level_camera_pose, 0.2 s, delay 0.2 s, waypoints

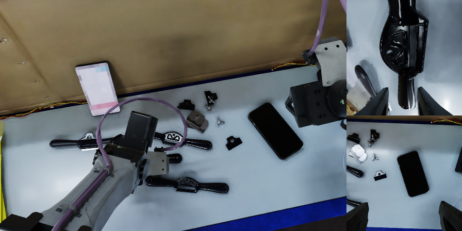R 250 476 248, -10 90 43, 97 0 24, 70. L -120 707 200, -24 92 31, 1 32 -95, 29. Camera 739, 0 91 42, 100 0 0
R563619312490590543597500524070 L470677300476592531501532405029

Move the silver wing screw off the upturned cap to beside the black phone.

R554630322492588546598499519059 L470670297480593530503531405028
